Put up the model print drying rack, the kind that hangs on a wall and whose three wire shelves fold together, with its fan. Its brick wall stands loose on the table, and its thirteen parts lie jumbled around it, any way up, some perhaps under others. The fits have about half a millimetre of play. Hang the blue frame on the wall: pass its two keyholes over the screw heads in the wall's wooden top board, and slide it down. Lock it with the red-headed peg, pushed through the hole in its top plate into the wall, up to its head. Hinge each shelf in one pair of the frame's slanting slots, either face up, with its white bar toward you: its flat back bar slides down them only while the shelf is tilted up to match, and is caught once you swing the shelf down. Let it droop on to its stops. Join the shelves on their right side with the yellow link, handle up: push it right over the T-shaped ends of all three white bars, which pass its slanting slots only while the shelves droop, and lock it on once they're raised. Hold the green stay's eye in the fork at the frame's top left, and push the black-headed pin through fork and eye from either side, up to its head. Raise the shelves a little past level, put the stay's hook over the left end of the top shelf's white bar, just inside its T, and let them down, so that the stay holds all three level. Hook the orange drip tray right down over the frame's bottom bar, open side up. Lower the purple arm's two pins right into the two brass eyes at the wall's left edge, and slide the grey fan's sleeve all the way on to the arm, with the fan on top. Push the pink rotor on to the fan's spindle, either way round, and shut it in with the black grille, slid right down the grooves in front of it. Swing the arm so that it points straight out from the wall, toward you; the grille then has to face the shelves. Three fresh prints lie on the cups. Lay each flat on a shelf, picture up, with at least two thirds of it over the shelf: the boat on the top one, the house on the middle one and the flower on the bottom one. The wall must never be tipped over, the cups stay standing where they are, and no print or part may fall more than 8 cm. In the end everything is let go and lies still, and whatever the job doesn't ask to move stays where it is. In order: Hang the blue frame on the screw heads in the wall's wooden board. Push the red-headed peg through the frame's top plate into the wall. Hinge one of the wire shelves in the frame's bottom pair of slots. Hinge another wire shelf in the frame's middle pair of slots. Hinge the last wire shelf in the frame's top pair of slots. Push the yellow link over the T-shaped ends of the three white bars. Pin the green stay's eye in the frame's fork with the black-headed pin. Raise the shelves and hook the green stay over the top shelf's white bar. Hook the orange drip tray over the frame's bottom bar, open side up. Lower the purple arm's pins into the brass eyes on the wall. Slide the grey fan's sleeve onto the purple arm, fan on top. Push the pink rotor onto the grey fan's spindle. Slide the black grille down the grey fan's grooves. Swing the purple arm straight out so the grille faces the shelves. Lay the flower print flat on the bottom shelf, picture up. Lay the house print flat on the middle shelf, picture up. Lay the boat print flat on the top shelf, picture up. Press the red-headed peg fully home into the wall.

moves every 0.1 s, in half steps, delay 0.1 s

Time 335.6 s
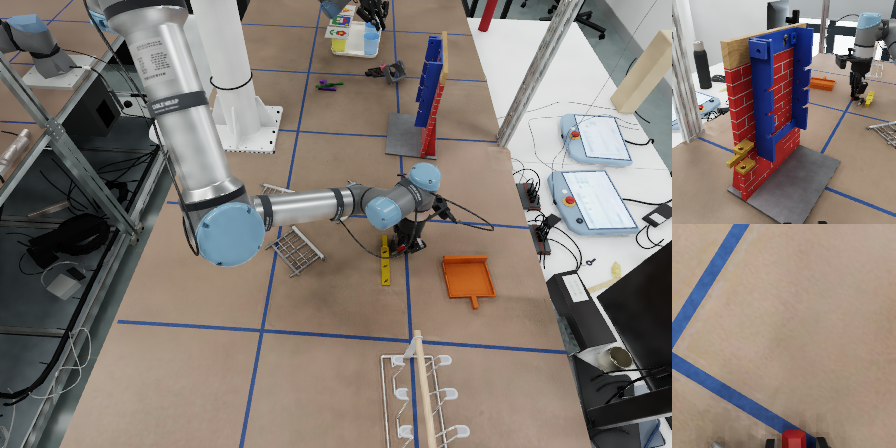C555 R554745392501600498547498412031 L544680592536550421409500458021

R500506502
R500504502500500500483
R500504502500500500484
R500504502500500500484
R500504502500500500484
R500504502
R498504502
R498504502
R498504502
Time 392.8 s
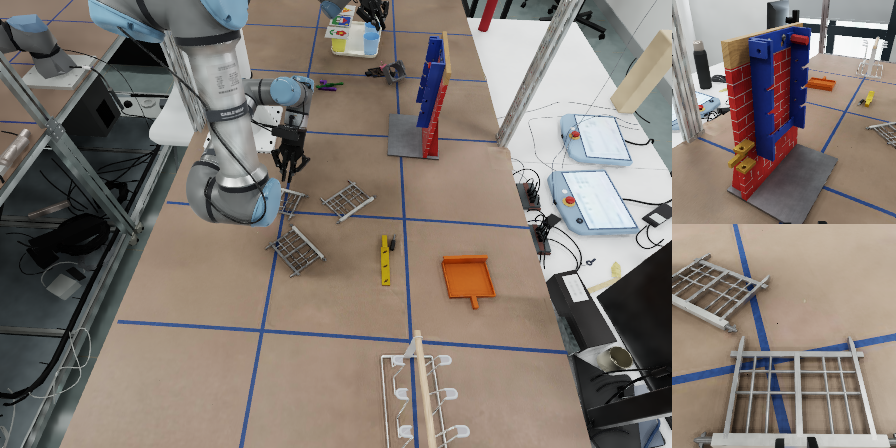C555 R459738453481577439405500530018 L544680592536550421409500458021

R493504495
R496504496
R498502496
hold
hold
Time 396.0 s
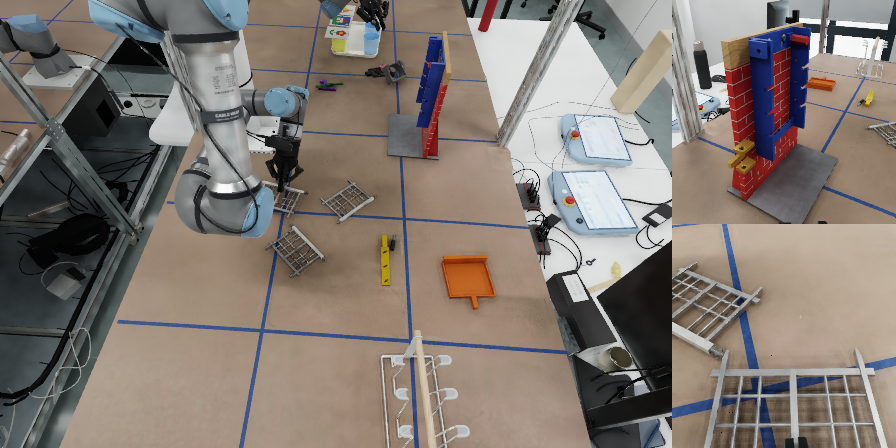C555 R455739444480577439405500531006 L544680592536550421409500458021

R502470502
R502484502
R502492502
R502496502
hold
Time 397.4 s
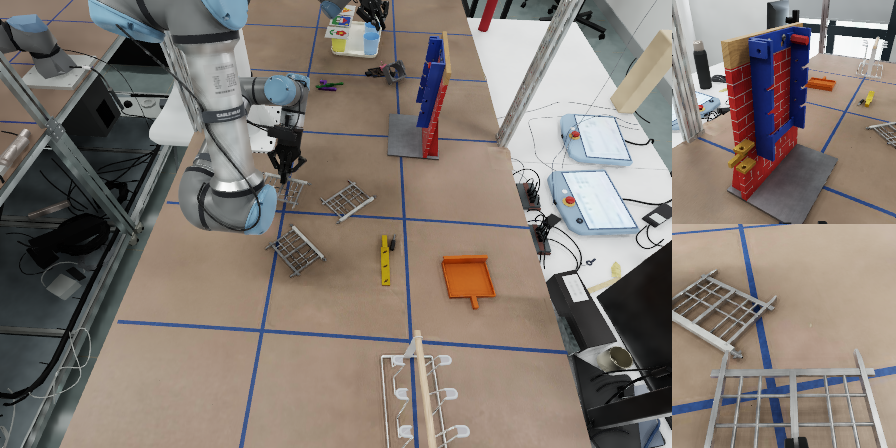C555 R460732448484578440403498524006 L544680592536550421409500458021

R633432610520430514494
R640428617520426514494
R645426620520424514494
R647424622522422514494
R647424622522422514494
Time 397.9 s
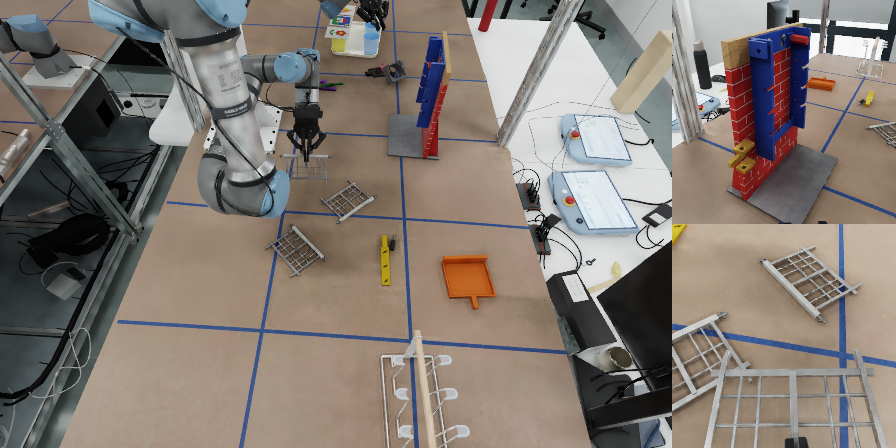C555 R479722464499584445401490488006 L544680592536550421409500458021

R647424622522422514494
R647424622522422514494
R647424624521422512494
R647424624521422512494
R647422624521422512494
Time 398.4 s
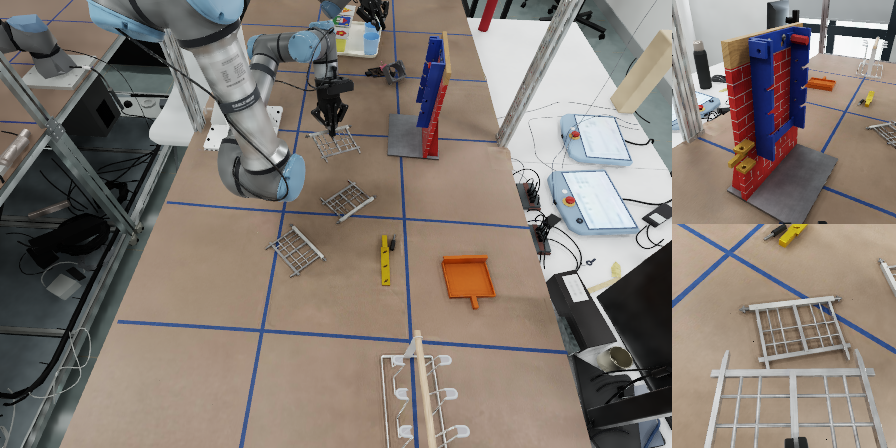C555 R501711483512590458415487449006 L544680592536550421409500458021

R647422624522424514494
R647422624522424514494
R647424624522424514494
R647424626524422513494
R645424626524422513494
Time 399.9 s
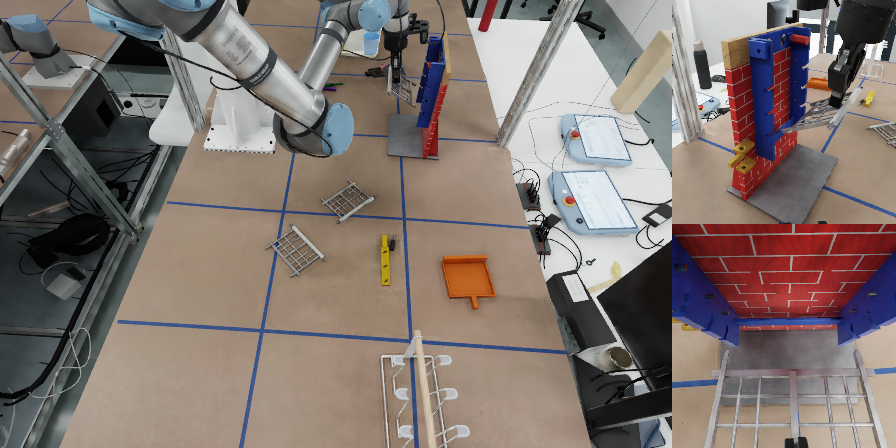C555 R553689523516599498488500401005 L544680592536550421409500458021

R510504499
R506502499
R504502500
hold
hold
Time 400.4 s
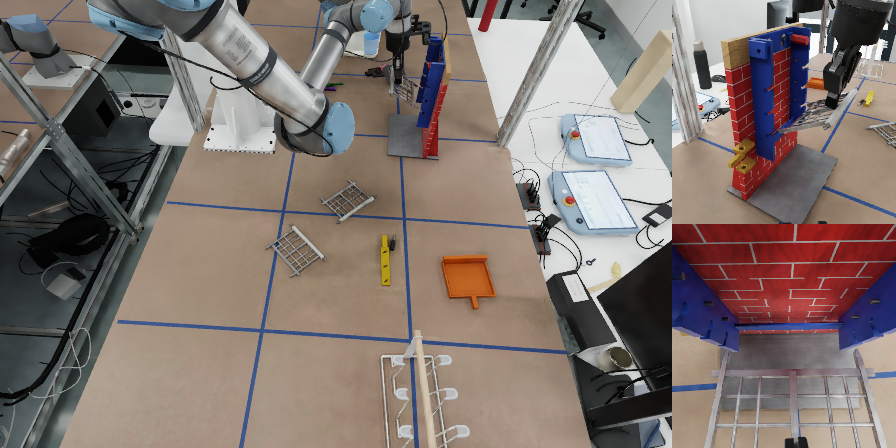C555 R555690523517599498488500401005 L544680592536550421409500458021

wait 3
R502500500
R506500501
R510502501
R514506498
R520510498
R522512498
R524514497
R524514497
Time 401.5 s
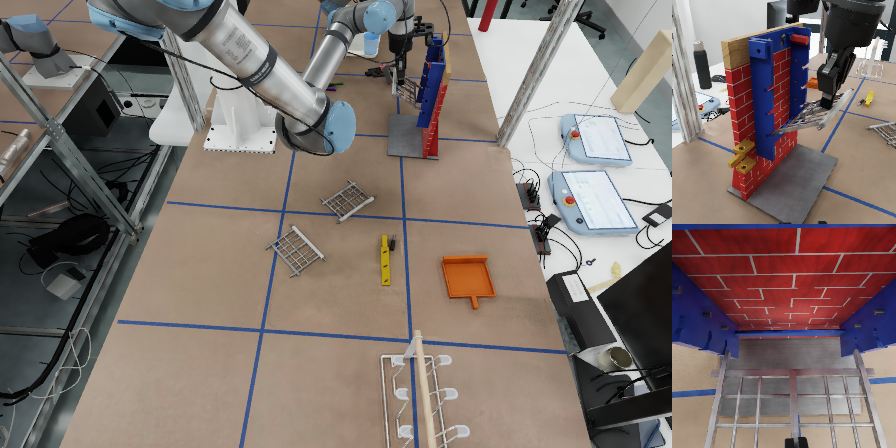C555 R557691523517599498488500401005 L544680592536550421409500458021

R522512498
R518510498
R512506499
R508504499
R504502500
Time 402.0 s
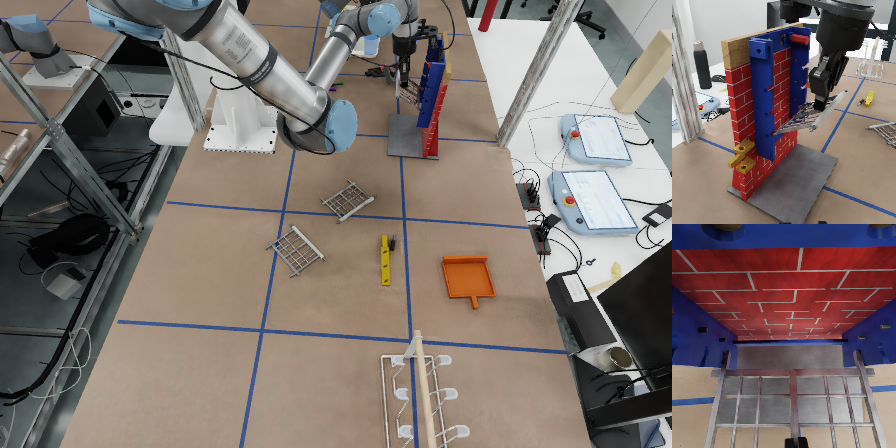C555 R560692523517599498488500401005 L544680592536550421409500458021

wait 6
R502500500
R504502500
R506502499
R506504499
R508504499
R508504499
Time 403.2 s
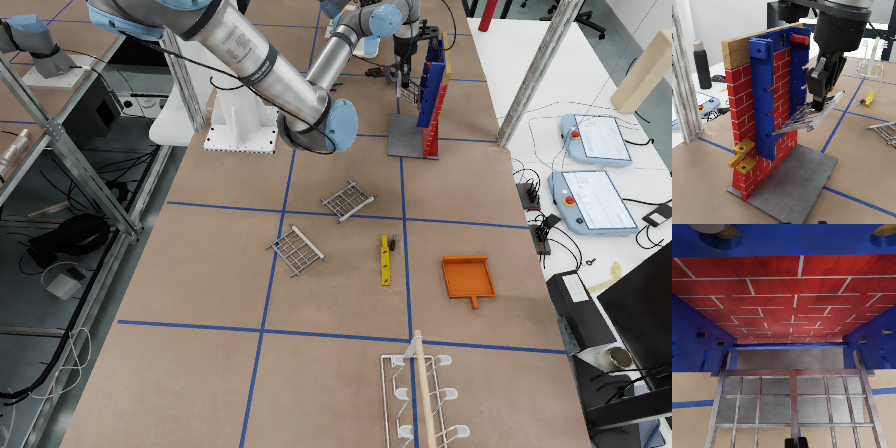C555 R561693523517599498488500401005 L544680592536550421409500458021

R506504499
R506504499
R506504499
R506504499
R506504499
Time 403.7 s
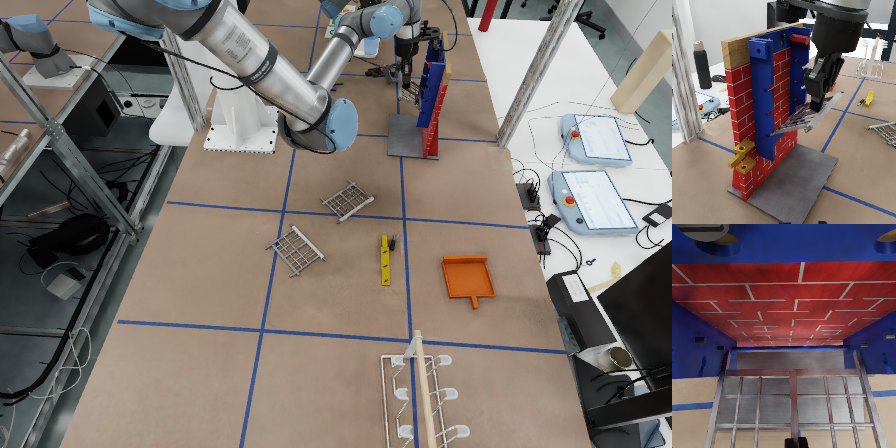C555 R562693523517599498488500401005 L544680592536550421409500458021

R506504499
R508504499
R506504499
R506504499
R506504499
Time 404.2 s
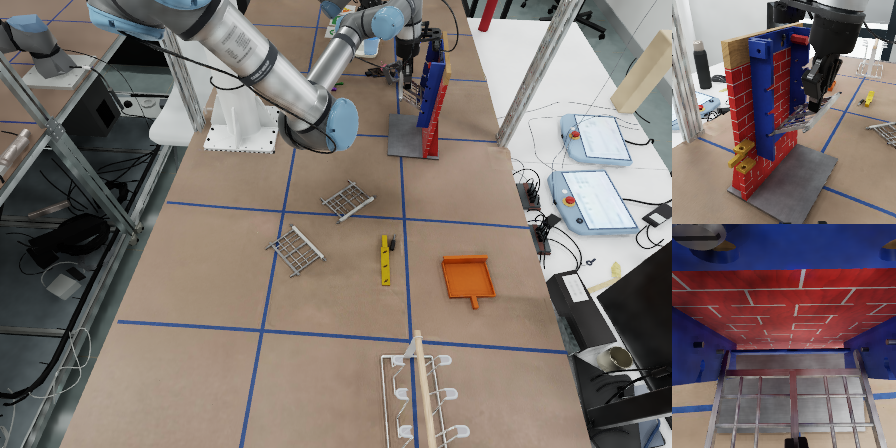C555 R563694522517599498488500401005 L544680592536550421409500458021

R506504499
R508504499
R508504499
R508504499
R506504499
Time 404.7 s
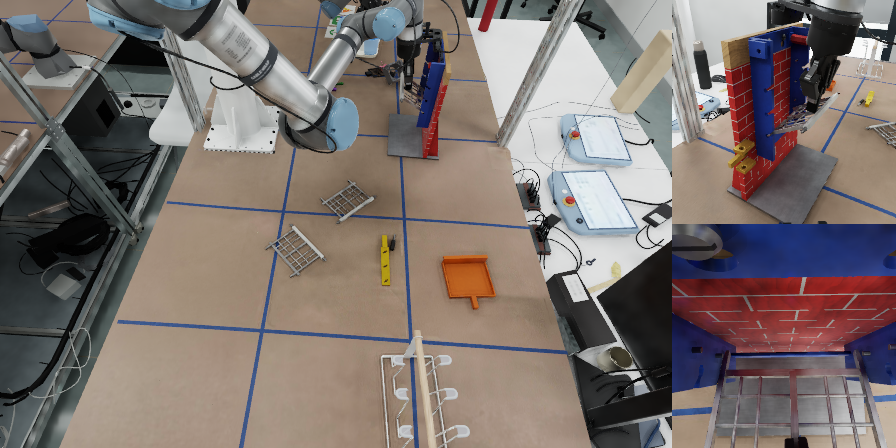C555 R564695522517599498488500401005 L544680592536550421409500458021

R504502500
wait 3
R498504500499500494494
R498506500499500488494
R494510501498500480494
R490516501497500472494
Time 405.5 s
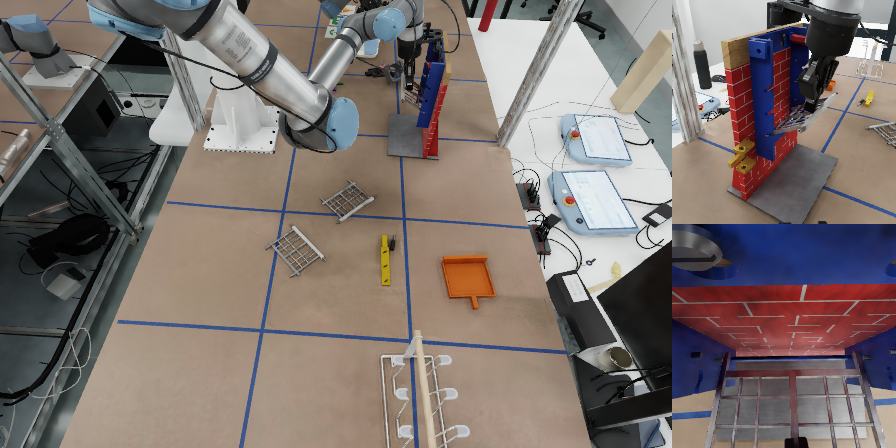C555 R565695522518598498488500401006 L544680592536550421409500458021

R488520501496500466494
R486522500495500460494
R486526500495500456494
R486526500495500454494
R488528499495500454494
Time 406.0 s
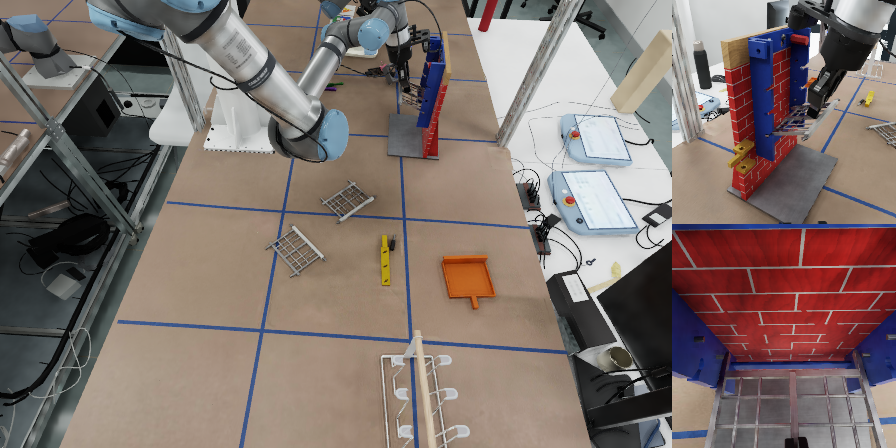C555 R563697523535593496488500401006 L544680592536550421409500458021

R488528499495500454494
R490528499495500454494
R492528499495500454494
R494528499495500454494
R494528499495500454494
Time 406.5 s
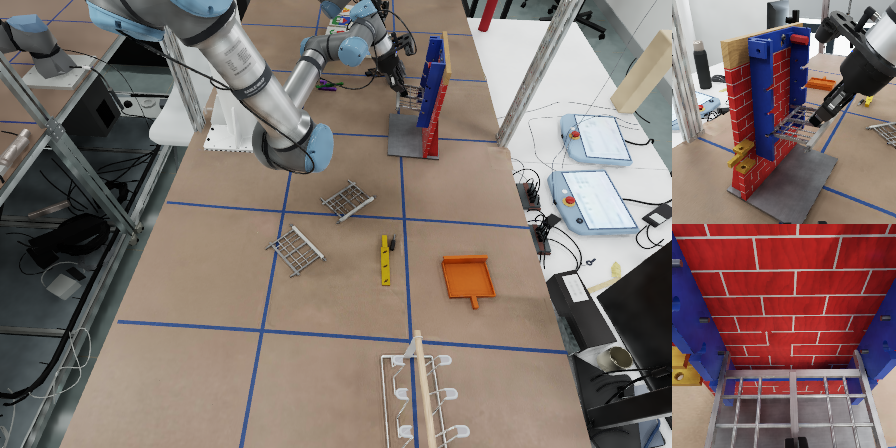C555 R562701523556582493488500401006 L544680592536550421409500458021

R496528498495500454494
R498528498495500452494
R498528498495500452494
R500528498495500452494
R502528498495500452494
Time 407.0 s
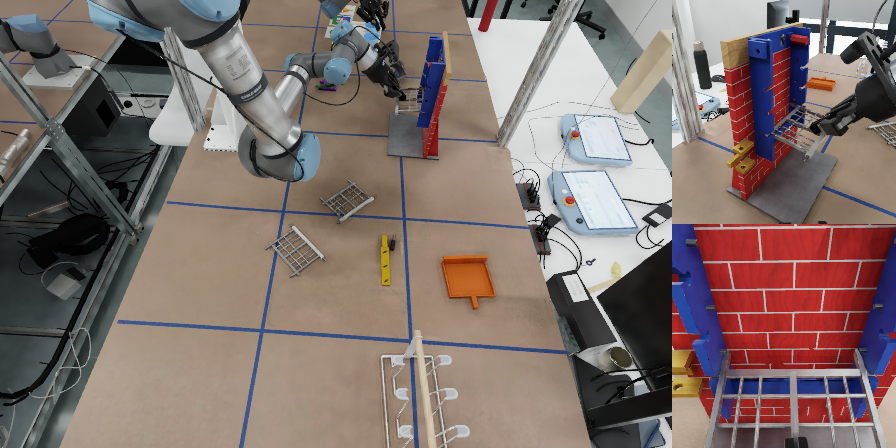C555 R562705523574566491488500401006 L544680592536550421409500458021

R502526498495500454494
R502524498495500460494
R502520496496500464494
R502514496497500474514
R500510496498500484512
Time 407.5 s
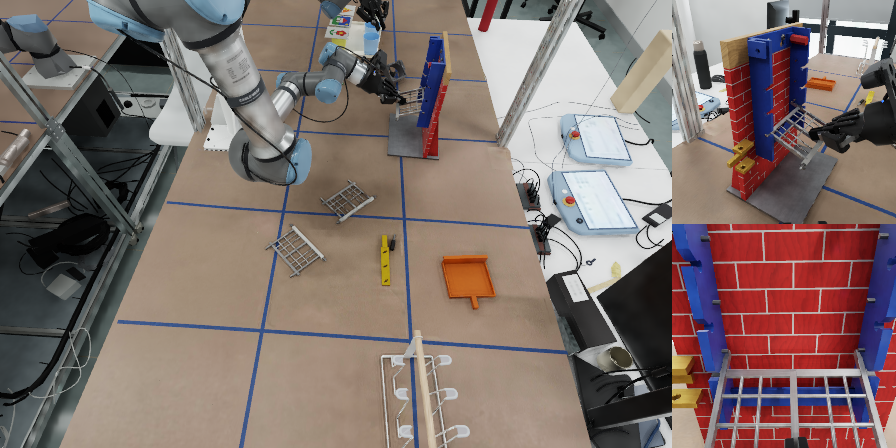C555 R563709523587548490488501401006 L544680592536550421409500458021

R498506496499500490512
R498504498500500496512
R478498501
R462490502
R448484500
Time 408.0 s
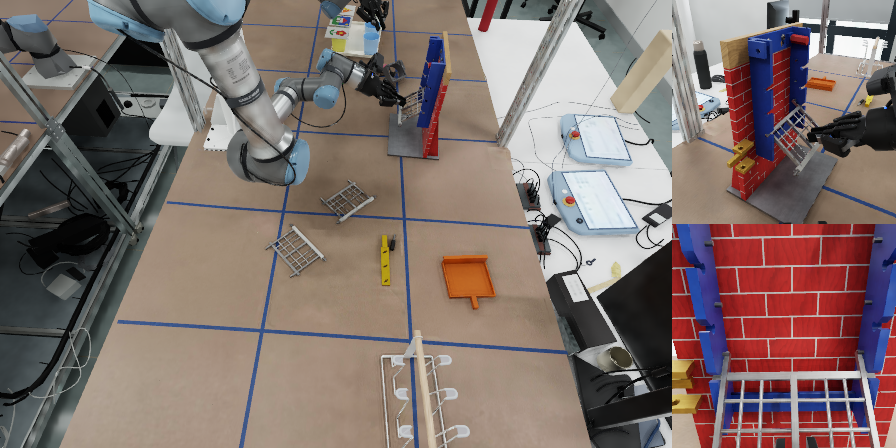C555 R563709523590543490488501401017 L544680592536550421409500458021

R439478499498500502500
R434484483497498508500
R432490472494496515500
R430500448493494525500
R427510428490492533500
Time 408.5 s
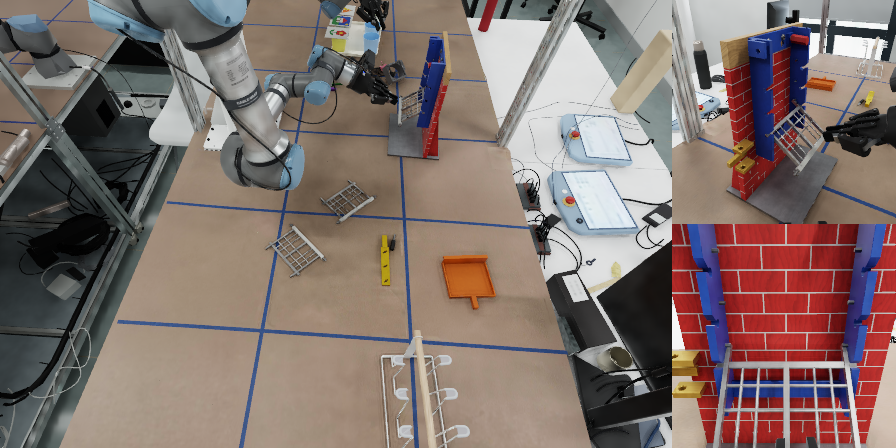C555 R555707521589545490489499401017 L544680592536550421409500458021

R417522393486486550500
R408532364481484563500
R396540331476480575500
R383546308475478583500
R374550295472476590500
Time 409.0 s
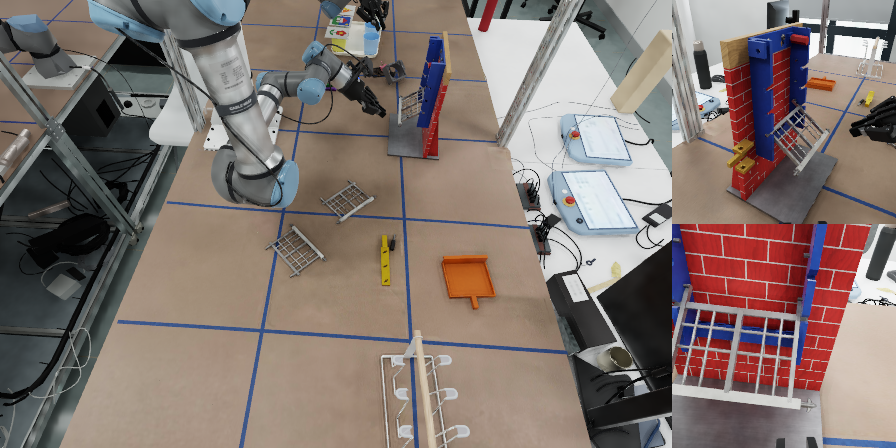C555 R542711505574566491498489401017 L544680592536550421409500458021

R369550286472474594500
R364550282473474596500
R364548280473474598500
R362548280473474598500
R364546280473474598500
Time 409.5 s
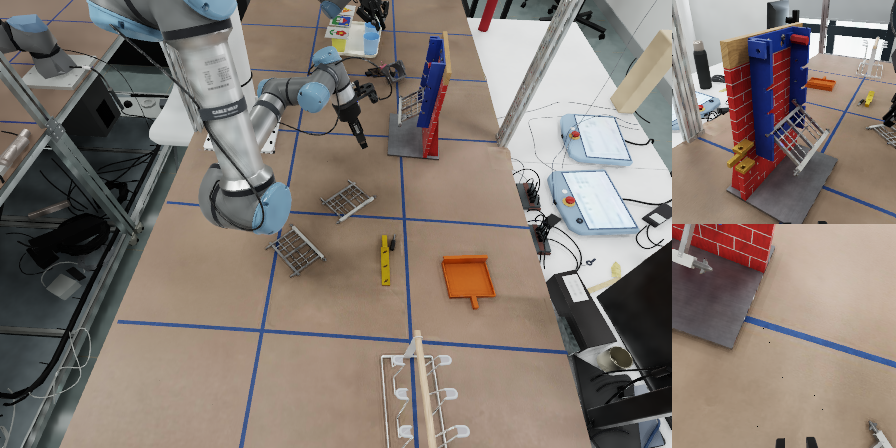C555 R524719473537592486519478404017 L544680592536550421409500458021

R364546280473474598500
R364544280473476598500
R364544282473476598500
R364546280471476598500
R366544282471476598500
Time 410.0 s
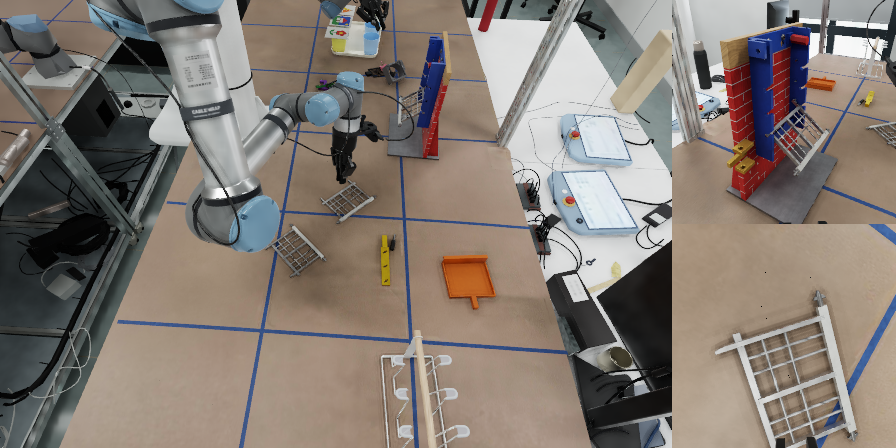C555 R504727440491596472544479413017 L544680592536550421409500458021

R368544282473476596500
R378538299474478590500
R388534315477480581500
R411526353481486565500
R431520387486490550500
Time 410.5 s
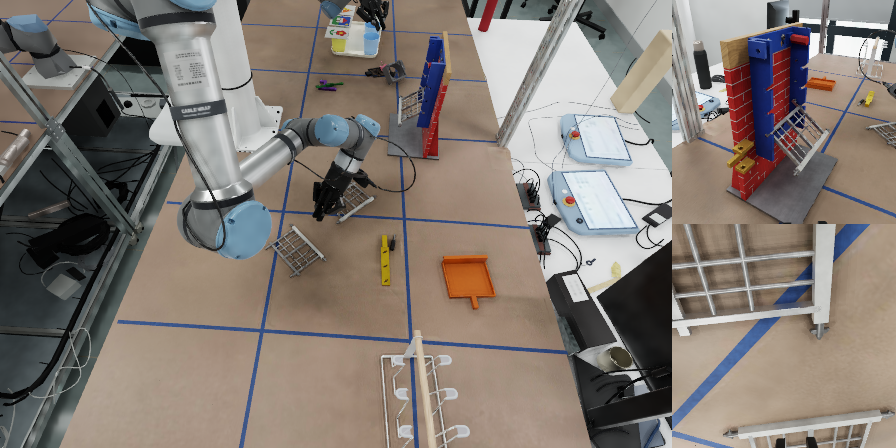C555 R485734409453577456562492422017 L544680592536550421409500458021

R453512427492494533500
R471506455494496521500
R483502476497498510500
R490500487499500506500
R493500495
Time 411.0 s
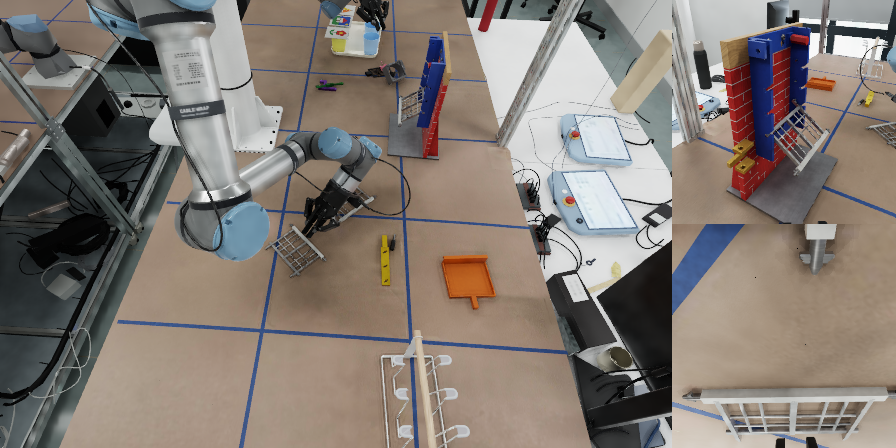C555 R479736398443566450565500424017 L544680592536550421409500458021

R496500496
hold
hold
hold
hold
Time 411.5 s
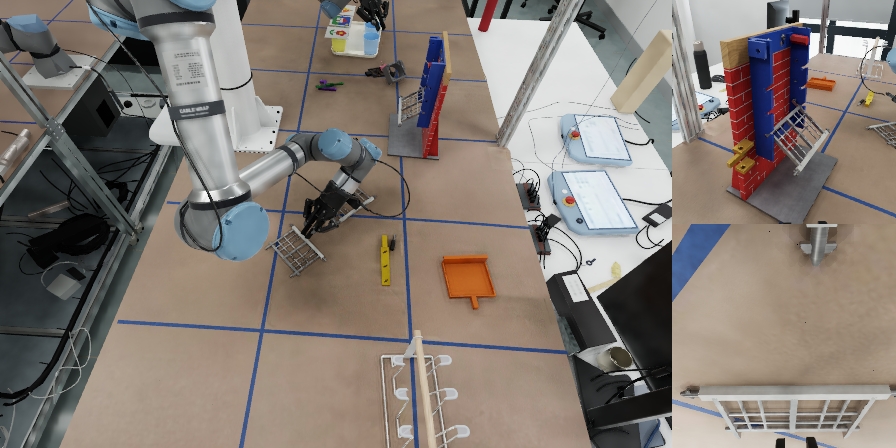C555 R478736397442565450565500424017 L544680592536550421409500458021

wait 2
R500512498
R496522496
R493532495
R491536493
R489534493
R489530491
R487524491
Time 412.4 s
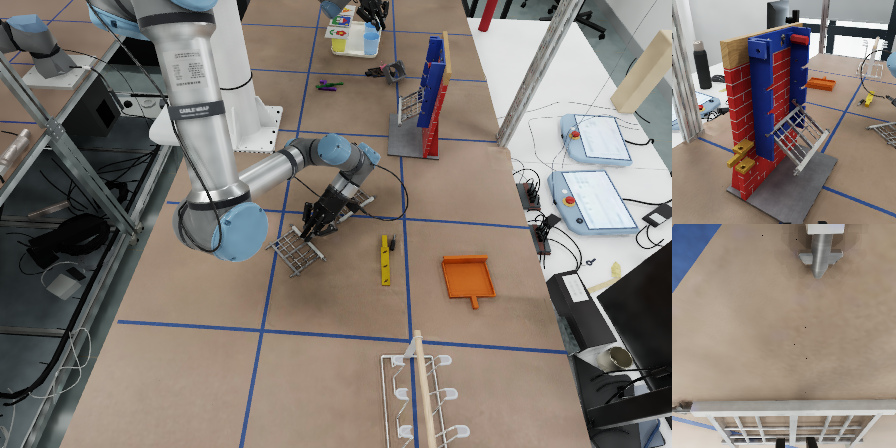C555 R477740396442565451565500424017 L544680592536550421409500458021

R487522489
R485520490
R485518490
R485518490
R485516490
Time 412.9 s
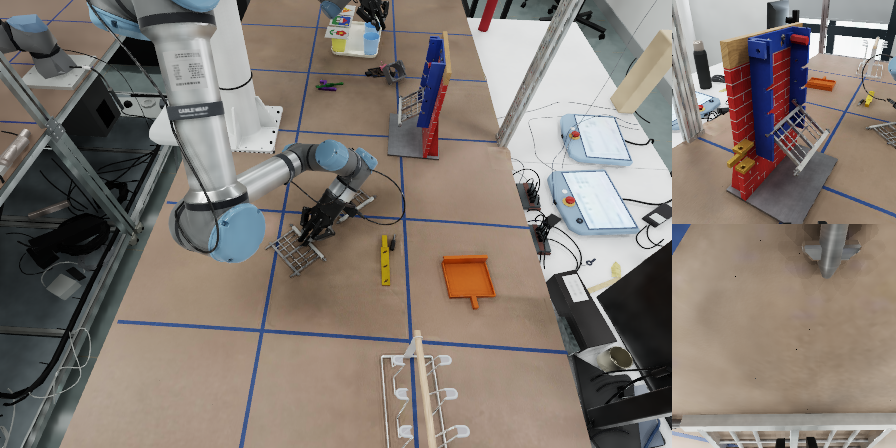C555 R475743394442565451565500424017 L544680592536550421409500458021

R489512491500500500482
R491508495500500500482
R496506496500500500482
R496504498
R498502500500498500494
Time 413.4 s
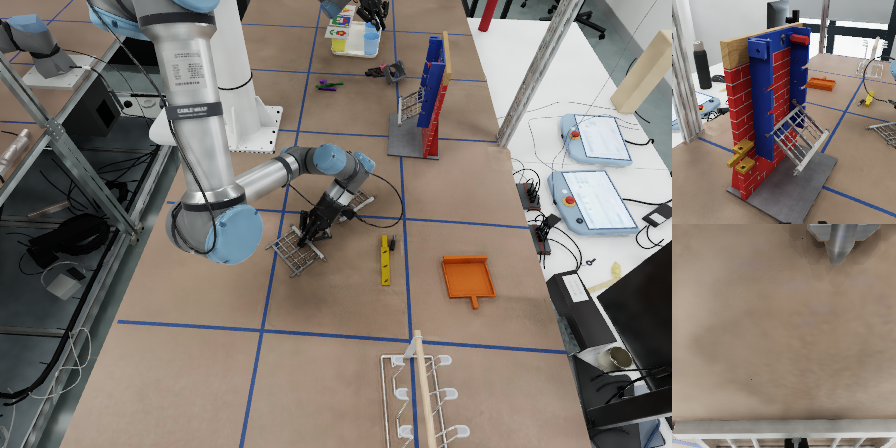C555 R474744393442565451565500424006 L544680592536550421409500458021

R498502500500498500494
R498502500500498500494
hold
R498484500
R498468500
R498440500
R500416500
R502428500
R502446500
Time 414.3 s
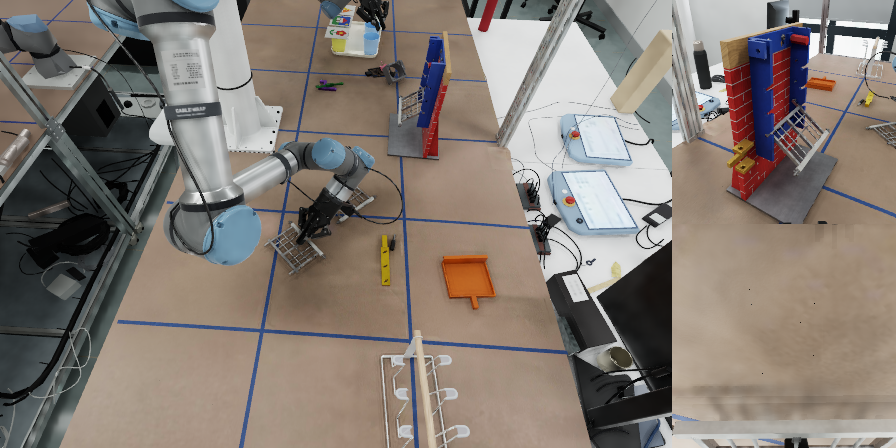C555 R474739393442565450565500424006 L544680592536550421409500458021

R502468500
R502482500
R502490500
R500496500
hold
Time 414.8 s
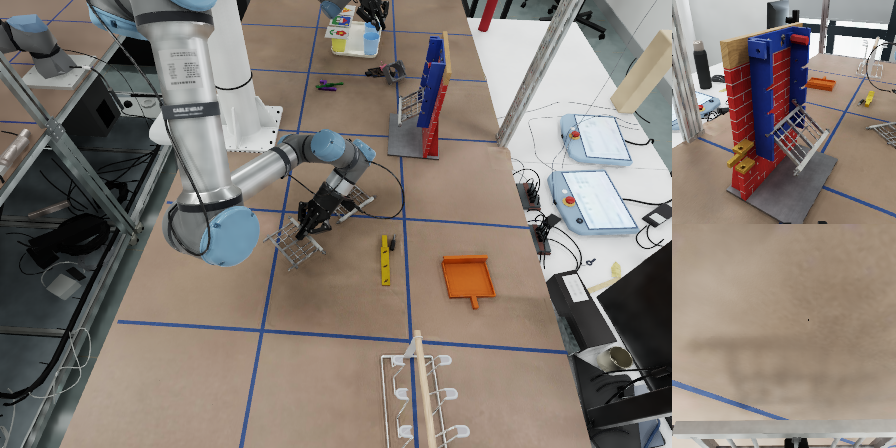C555 R474734393442565450565500424006 L544680592536550421409500458021

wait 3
R515492522502490502494
R527482545506478501494
R550464583511460505494
R568448615515444504494
R580436638519432506494
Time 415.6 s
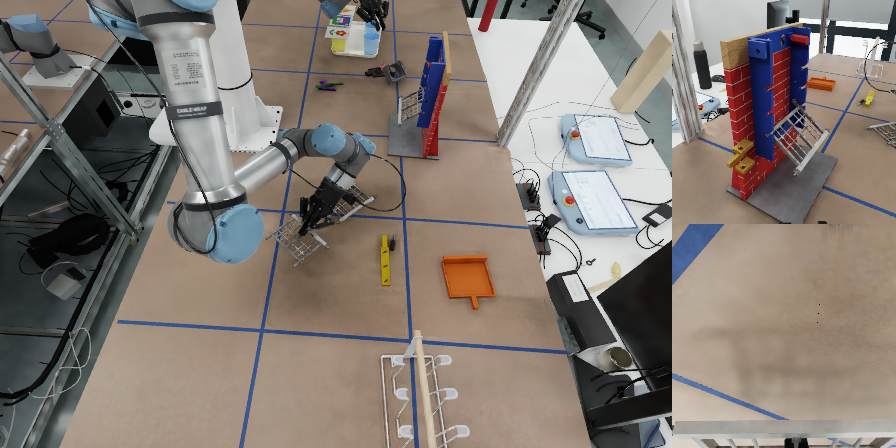C555 R477731398446565447571502430006 L544680592536550421409500458021

R588430653521424506494
R593426660521420508494
R595424664523418507494
R595422666523418507494
R596420668523418507494
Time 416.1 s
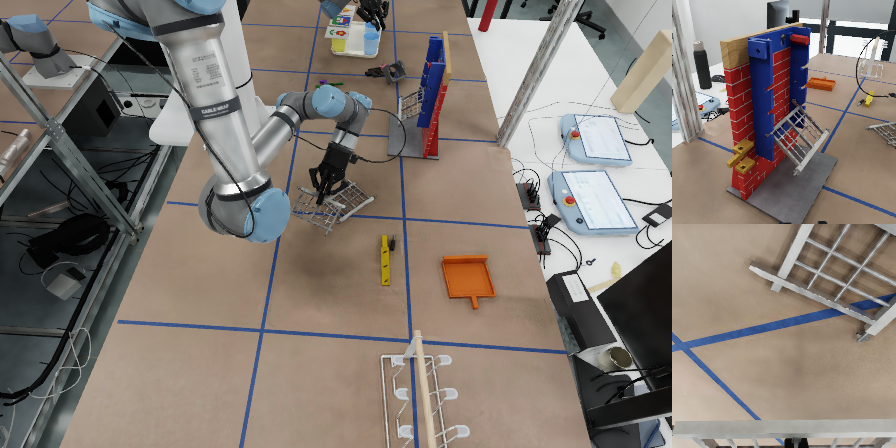C555 R490722419466570437592510462006 L544680592536550421409500458021

R596420668523418507494
R598420670523418507494
R598420670523418505494
R598422670523416505494
R596422672523416505494
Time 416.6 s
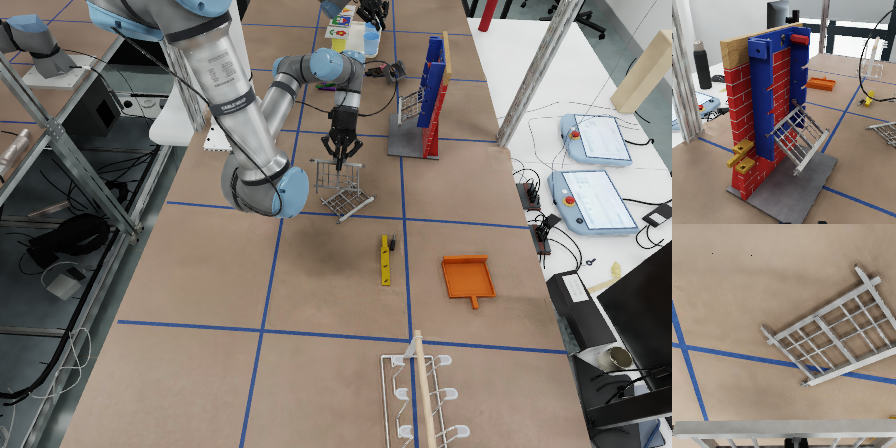C555 R505710444491577437599516506006 L544680592536550421409500458021

R596420672523416505494
R596420672523418505494
R596420672521418506494
R596422672521418508494
R596422672521418508494
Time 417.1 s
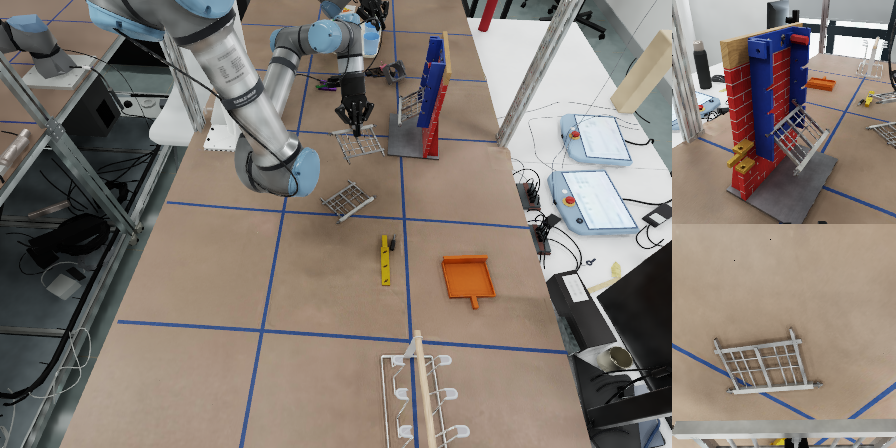C555 R519699469514584448586516548006 L544680592536550421409500458021

R596422672521416508494
R598420670523418505494
R598418670523418505494
R598418670523418505494
R596420670523418505494
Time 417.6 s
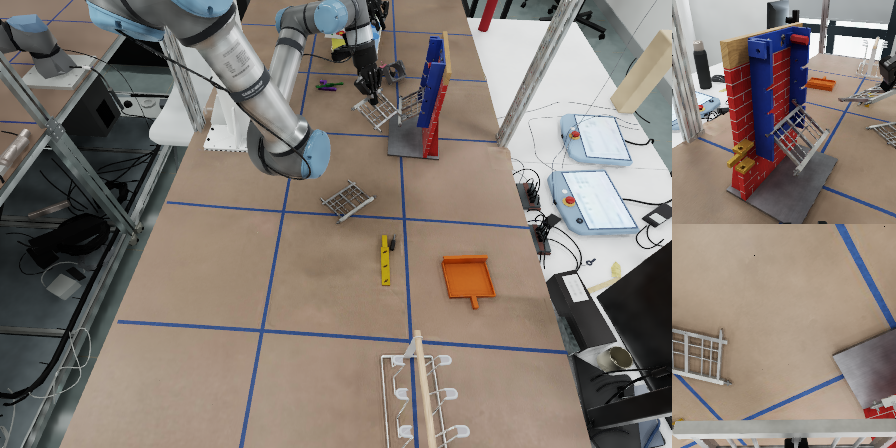C555 R534687495529590468557511581006 L544680592536550421409500458021

R596422668523418505494
R589434647519428504494
R585446625517438504494
R570468587510458503494
R558484554508472501494
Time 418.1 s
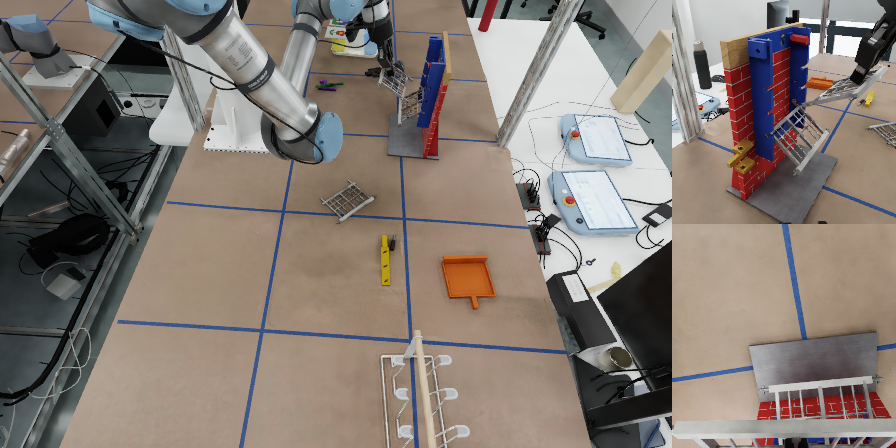C555 R547678518534593490522502598006 L544680592536550421409500458021

R546498529504484502494
R538504514502492500494
R529506507
R525508503
R518506502
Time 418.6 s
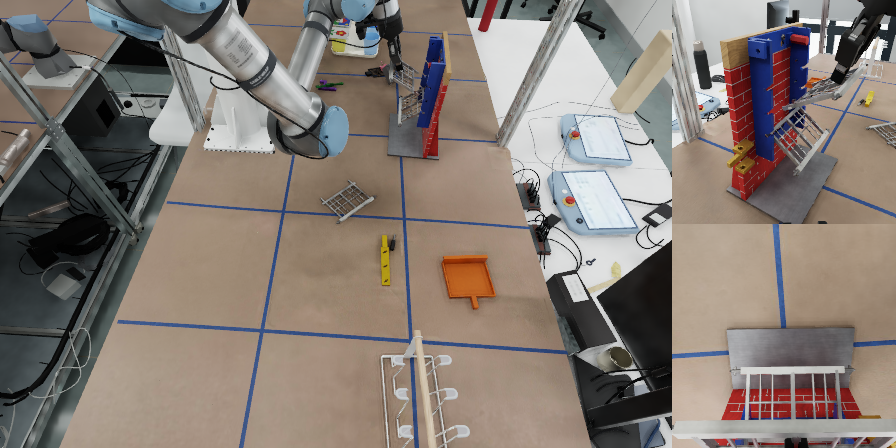C555 R554677523534594495513500599006 L544680592536550421409500458021

R514504500
R510502501
R506500501
R504498502
R502498502
